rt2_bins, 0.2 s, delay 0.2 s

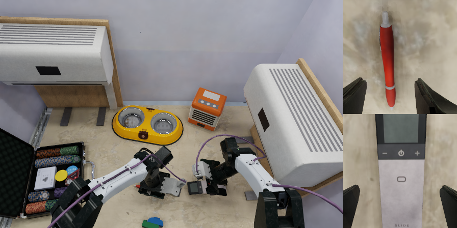R 279 -240 62, -5 51 -86, 100 6 -3, 85. L 275 10 38, -9 -21 -97, -95 33 1, 48. Camera -9 -3 939, 60 -9 -80, -5 -100 7

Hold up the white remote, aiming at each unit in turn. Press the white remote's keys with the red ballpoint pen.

0 128 129 123 129 128 130 27 129 128 124 135 125 128 128
